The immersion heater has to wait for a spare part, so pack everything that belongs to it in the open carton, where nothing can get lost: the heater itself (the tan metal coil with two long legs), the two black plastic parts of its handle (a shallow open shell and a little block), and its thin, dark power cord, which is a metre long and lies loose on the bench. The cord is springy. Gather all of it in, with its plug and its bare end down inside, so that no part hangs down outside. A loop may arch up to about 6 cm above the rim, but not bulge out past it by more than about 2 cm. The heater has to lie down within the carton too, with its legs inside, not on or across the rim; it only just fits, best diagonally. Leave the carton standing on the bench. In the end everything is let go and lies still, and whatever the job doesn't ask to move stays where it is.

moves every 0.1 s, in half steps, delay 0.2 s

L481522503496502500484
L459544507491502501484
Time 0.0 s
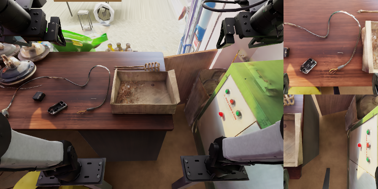C552 R569559347498591542600500506098 L425558341502586551600499497098

L445564511488504500493
L464546511493506500500
L466546510493510500500
L460546511496510500500
L446562512491508501500
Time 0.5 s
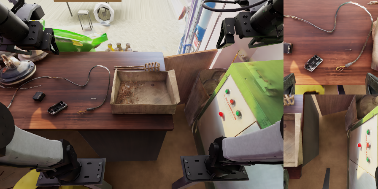C552 R569559347498591542600500506098 L417567342502589545600499498083

L465548508492508498500
L465546508492508498500
L459548509493508500500
L445562511491508501500
L464548506493508500500
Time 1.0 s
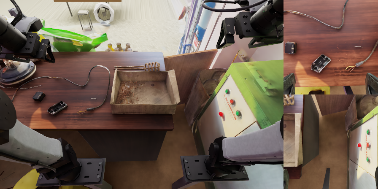C552 R569559347498591542600500506098 L409577344503592540600499495083

L464548506493508500500
L456550509493508500500
L444564509490506499500
L461550506492506498500
L463548505493506500500
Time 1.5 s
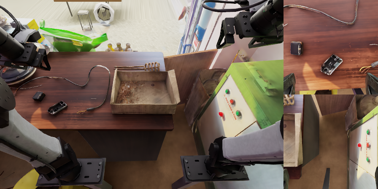C552 R569559347498591542600500506098 L399587346503594534600500492083

L453550508494506501500
L442566508489506502500
L459552502490504499500
L457548503489506502500
L448546507492506505500
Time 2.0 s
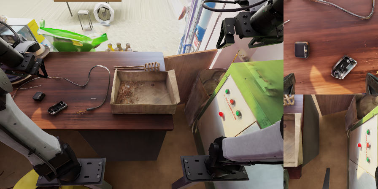C552 R569559347498591542600500506098 L390599348505596528599498489083

L435554510492504505500
L444536509494502506500
L450522510498504508500
L452514514499504510500
L452516514498502508500
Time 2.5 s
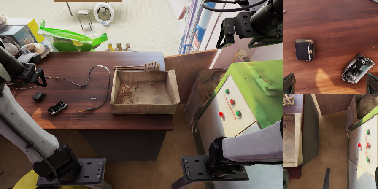C552 R569559347498591542600500506098 L383611348508598520599495487083

L457518510497502507500
L460512508500502507500
L463506509500500507500
L466504510500500507500
L466506510500500507500
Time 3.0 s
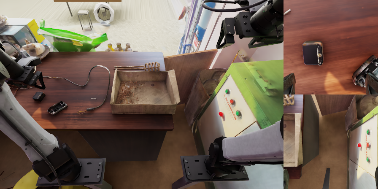C552 R569559347498591542600500506098 L379616349507598517599495485083

L469508507
L468506509
L471500506
L474496507
L476494508
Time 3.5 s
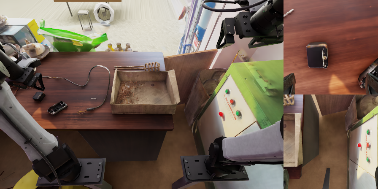C552 R569559347498591542600500506098 L376618350507599516599495484083

L479494508
L478494507
L478494507
L483496503
L489498502
L497500502
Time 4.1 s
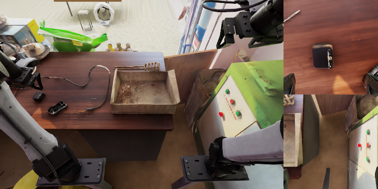C552 R569559347498591542600500506098 L374618351505598517599497484083

hold
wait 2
L496528500500498500500
L491552501499494498500
L497570492495494496500
L511562479492494491500
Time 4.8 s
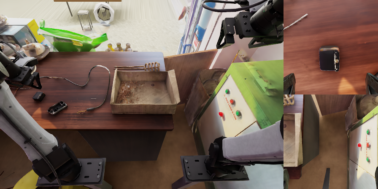C552 R569559347498591542600500506098 L372618353502598519599501484083

L513556480493494493500
L512546485494496494500
L512548485494496494500
L515548483493496493500
L515542483493496493500
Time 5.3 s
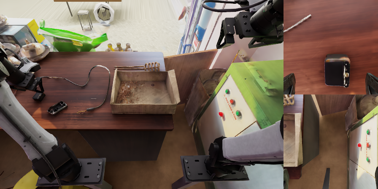C552 R569559347498591542600500506098 L369627354501598520599502485083

L515538483493496493500
L515536483494496494500
L515536483494496494500
L517536482493496493500
L517530482493496493500
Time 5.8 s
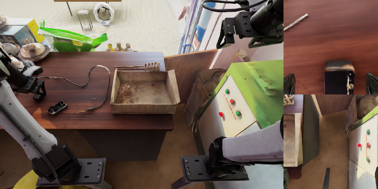C552 R569559347498591542600500506098 L369632354502598519599501486083

L517526482493496493500
L517520482494496494500
L515518483494496494500
L517518482494496494500
L515518483494496494500
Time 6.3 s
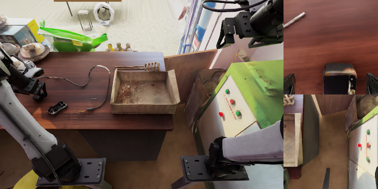C552 R569559347498591542600500506098 L369634354502598519599501486083

L513512487497498495500
L507506493
L504502495
hold
hold
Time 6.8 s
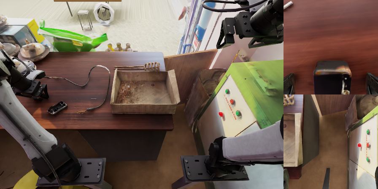C552 R569559347498591542600500506098 L371636352504599516599498487083

hold
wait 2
L499498503500500500460
L499498503500500500460
L499498503501500502460
L499498503500500500460
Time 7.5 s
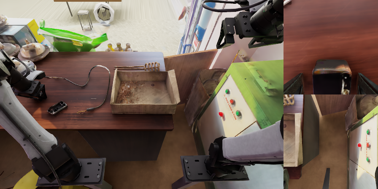C552 R569559347498591542600500506098 L371636351504599516599498487053

L501498502500500500466
L499498503500500500466
L499498503500500500466
L511454503
L521410503
L528370511505500504490
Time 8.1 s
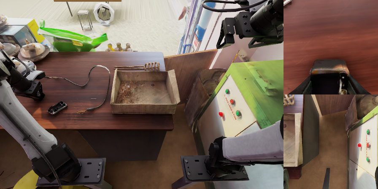C552 R569559347498591542600500506098 L371636351505599516599497487035

L521342527512502511490
L539352532515508512490
L556378529512510511490
L575418521509514506490
L583440519506516506490
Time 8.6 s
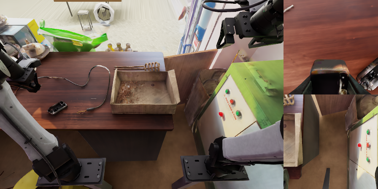C552 R569559347498591542600500506098 L378616350507599514599495487035

L577456513505514504490
L584472502502514503490
L589484499501516502490
L597488496501518502490
L566488499503512501490
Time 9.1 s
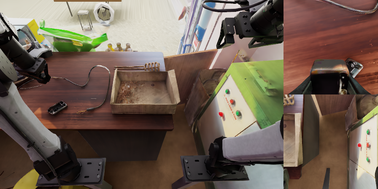C552 R569559347498591542600500506098 L394608353506599516597497477035

L565488502504512502490
L570488503504512502490
L592488504504518502490
L566486503506512501490
L565488502506510501490
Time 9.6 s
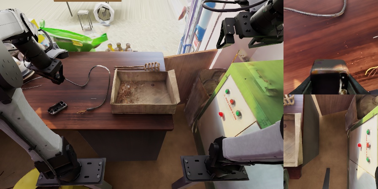C552 R569559347498591542600500506098 L409608353508599513594497467035

L572490502504512502490
L591492502503518501490
L565490502503512501490
L562490501506510501490
L571490500506512501490
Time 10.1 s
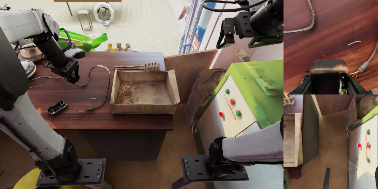C552 R569559347498591542600500506098 L424607355510599513590497457035

L590490500504516500490
L564490500504512500490
L564490500504510500490
L571490500504512500490
L590490500504516500490
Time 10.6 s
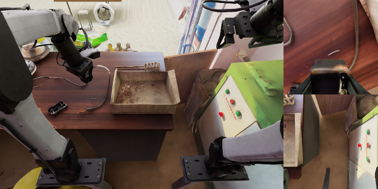C552 R569559347498591542600500506098 L438607356511599512586496450035

L565490502506512501490
L563490506506510501490
L569490509506512501490
L588490509506516501490
L565490513504512500490
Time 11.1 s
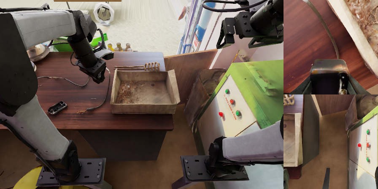C552 R569559347498591542600500506098 L452607355512599511581496442035

L563492515504510500490
L572492516504512500490
L591492514504516500490
L568492511504512500490
L566492511503512501490
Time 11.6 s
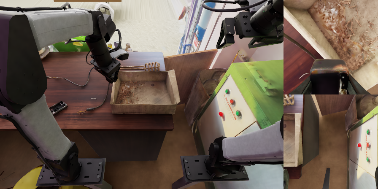C552 R569559347498591542600500506098 L467607356514599510575496434035

L573492511506512501490
L591494509503516501490
L567494505503512501490
L565496506503512501490
L573496506503514501490
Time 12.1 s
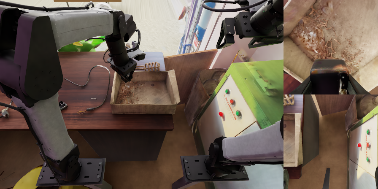C552 R569559347498591542600500506098 L482607358515598510568497427035

L589496506503518501490
L588516501501516502490
L583532500501512502490
L567536501501508502490
L557548504503506501490
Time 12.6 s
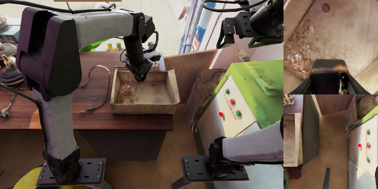C552 R569559347498591542600500506098 L497609358516598509561497421035

L550556504
L542564500
L526558489
L515558486496500505490
L512552493
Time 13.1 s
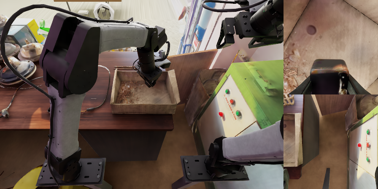C552 R569559347498591542600500506098 L507619360518598510559498419035

L509552492
L507550489497502507490
L507544489497504507490
L508536490
L508534490
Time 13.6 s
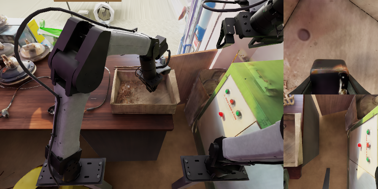C552 R569559347498591542600500506098 L509627360517598510560498420035

L505532490
L505534490
L507534489
L506528487
L503522486
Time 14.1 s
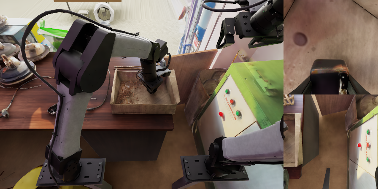C552 R569559347498591542600500506098 L509631361517598510560498420035

L504516488
L505514490
L505514490
L505514490
L504512491
L501508494
L499504498
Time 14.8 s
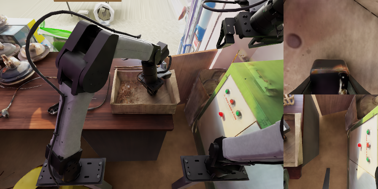C552 R569559347498591542600500506098 L510633360516598509559498419035

hold
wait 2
L500500500502500499514
L500500500500500500512
L499498498500500500510
hold
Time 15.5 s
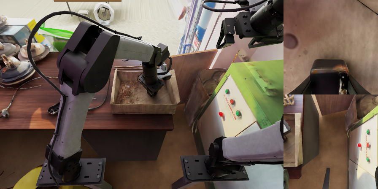C552 R569559347498591542600500506098 L510634360515598509559498419041

hold
hold
L499450498
L497404499
L498366508506500494500
L503340524516498488500
